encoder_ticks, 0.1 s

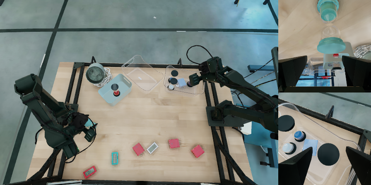R joints -55 53 35 -34 5 7, 226 -333 136, 56 26 -78, 42 -91 -1, 60. L joints -57 82 45 -73 -44 -114, -65 282 114, 57 -46 -68, 66 75 4, 68. Camera -264 23 935, 41 0 -91, 2 -100 1
1418,2652,2452,1656,2104,2124,60,1400,2979,2563,1215,1549,748,68

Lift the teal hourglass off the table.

1418,2652,2452,1656,2104,2124,62,1301,2981,2545,1170,1530,652,68
